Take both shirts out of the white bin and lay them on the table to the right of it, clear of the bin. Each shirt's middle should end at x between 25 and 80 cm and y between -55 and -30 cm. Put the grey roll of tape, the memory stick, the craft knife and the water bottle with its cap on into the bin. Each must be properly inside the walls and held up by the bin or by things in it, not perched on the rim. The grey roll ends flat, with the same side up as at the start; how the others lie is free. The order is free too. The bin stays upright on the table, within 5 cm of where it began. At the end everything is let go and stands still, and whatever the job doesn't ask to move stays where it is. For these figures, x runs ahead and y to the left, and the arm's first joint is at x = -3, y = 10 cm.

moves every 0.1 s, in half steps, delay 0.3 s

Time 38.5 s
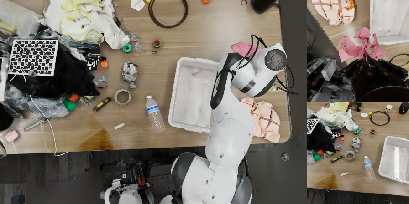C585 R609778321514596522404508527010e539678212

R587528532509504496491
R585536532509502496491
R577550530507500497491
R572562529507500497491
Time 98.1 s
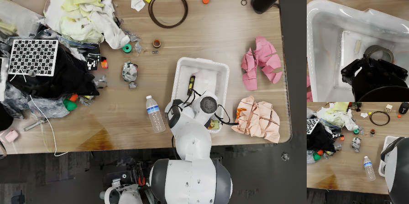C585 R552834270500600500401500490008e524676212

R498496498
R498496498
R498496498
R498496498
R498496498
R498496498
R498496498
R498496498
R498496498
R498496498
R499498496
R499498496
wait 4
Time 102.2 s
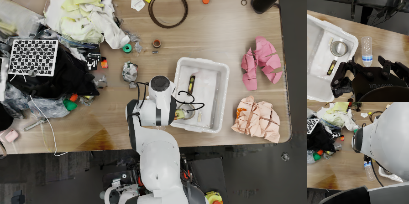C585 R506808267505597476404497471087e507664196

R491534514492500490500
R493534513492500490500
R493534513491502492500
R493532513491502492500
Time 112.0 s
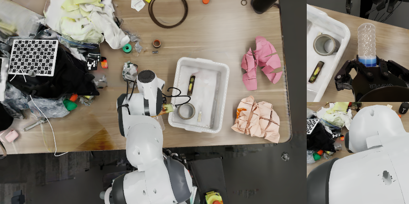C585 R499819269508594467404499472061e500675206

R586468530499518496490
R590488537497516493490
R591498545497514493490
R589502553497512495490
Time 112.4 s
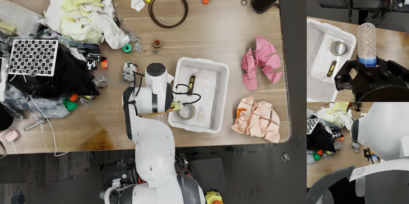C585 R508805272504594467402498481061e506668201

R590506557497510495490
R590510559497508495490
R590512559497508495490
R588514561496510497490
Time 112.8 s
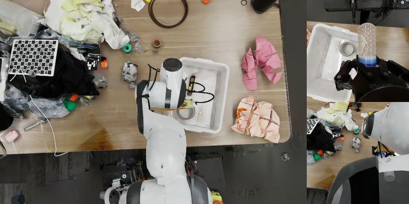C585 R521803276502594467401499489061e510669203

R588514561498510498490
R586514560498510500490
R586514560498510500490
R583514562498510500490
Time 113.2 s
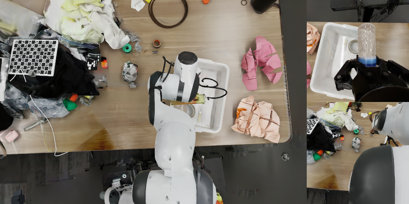C585 R534803282502594467400500494061e514672208

R583518562498512500490
R583520564498512500490
R581532562498512502490
R579542561498514502490
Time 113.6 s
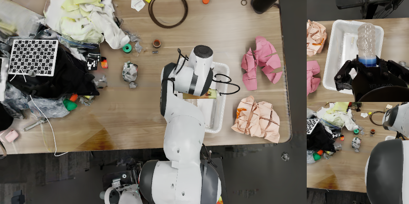C585 R546803288501594467400501499061e518677212

R572560558498514502490
R562576554498512502490
R546592544498510502490
R529604539498510502490
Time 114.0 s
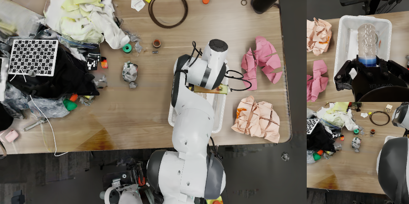C585 R558805294498594467400500506061e523684218

R516606532498510502490
R510598531500510500490
R508586530500510500490
R506562530502508498490
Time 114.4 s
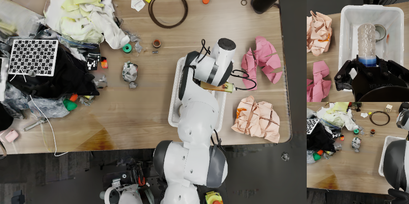C585 R564816297496594466401500511061e526693223

R504552529502508498490
R503546527504508499490
R501544525504508501490
R501544523504506501490
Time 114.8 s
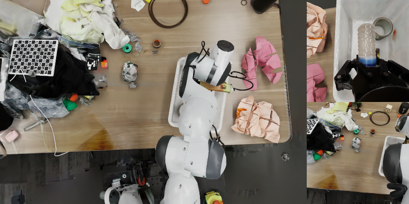C585 R565825297496593464401501512061e527700227

R502544521504506501490
R502544521504506501490
R502542521504506501490
R502540521504506501490
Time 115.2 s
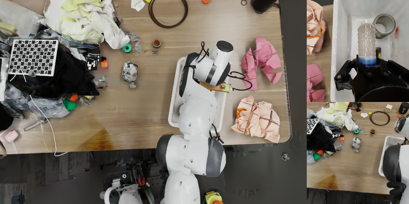C585 R565828298496593465401500513061e528703228

R502534521504506499490
R500530520504506499490
R500526520504506499490
R500522520502506500490
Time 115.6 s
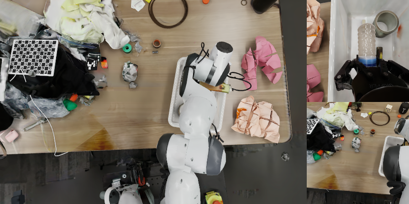C585 R566831298495593465401500513061e528704228

R500522520502506500490
R498522518502506500490
R499520514
R500516508
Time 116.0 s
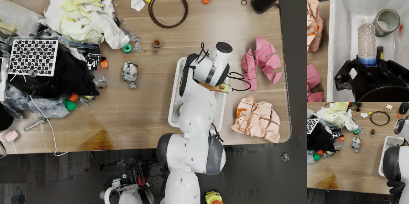C585 R566832299496594465401500513061e529706228

R501508506
hold
hold
hold
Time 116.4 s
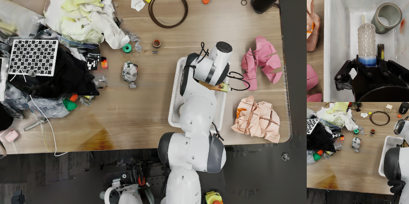C585 R566834301495594466401500515061e530708229

R499498496
R499498496
R499498496
R499498496
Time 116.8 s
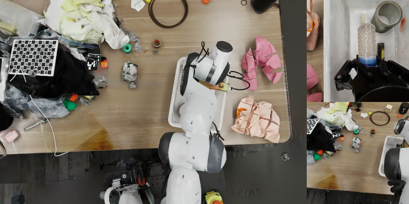C585 R566834301495594466401500516061e530709229

R499498496
R499498496
R499498496
R499498496
R499498496
R499498496
R499498496
R499498496
hold
R498498498500500500520
R498498498500500500520
R498496498500500500520
R500494500500500500513
R500464502
R500434502
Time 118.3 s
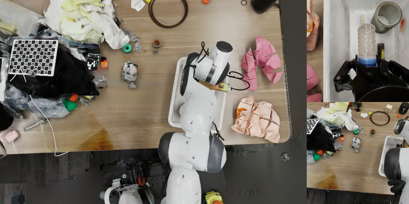C585 R566834301495594466401500516072e530709229

R500394500
R503364496
R505346485
R508342473
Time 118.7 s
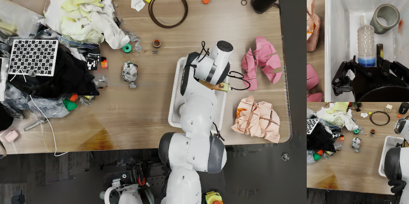C585 R565830301493594466401499516081e530705228

R509348457
R509356447
R510376443
R509392445
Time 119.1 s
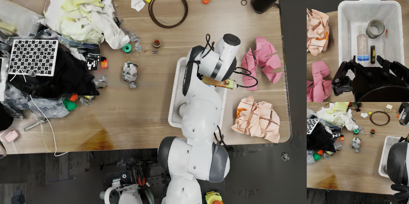C585 R565808301493594466401498517081e529693223

R507430457
R506462471499496496500
R508484481499496496500
R511496488499496494500
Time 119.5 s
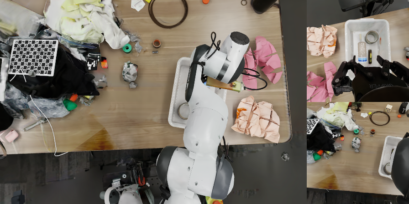C585 R566793295492594466402498517081e528683217

R511498494499496494500
R515496497501496494500
R512494502501496494500
R509494504
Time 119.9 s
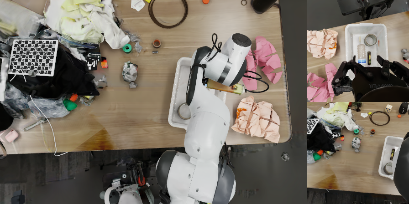C585 R565790292492594466402498517081e528679215

R505496503
hold
hold
hold
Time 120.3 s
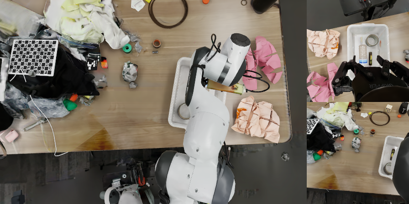C585 R566790292495594465401500516081e527679214

hold
hold
hold
hold
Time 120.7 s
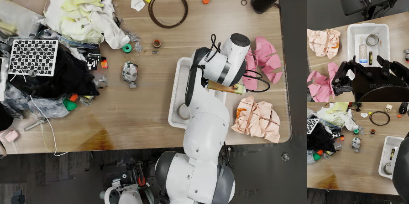C585 R567790292495594466401500515081e527678214

hold
hold
hold
hold
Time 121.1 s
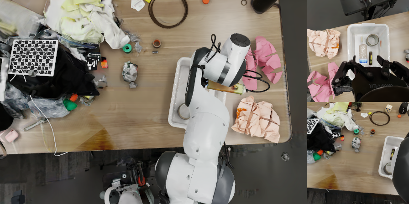C585 R567790292495594466401500515081e527678214

hold
hold
hold
hold
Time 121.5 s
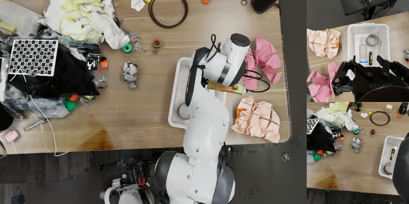C585 R567790292495594466401500515081e527678214

hold
hold
hold
hold
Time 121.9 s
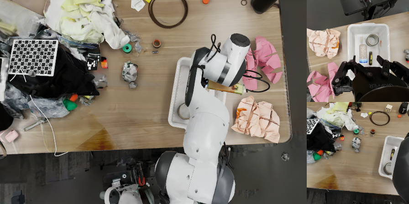C585 R567790292495594466401500515081e527678214

done
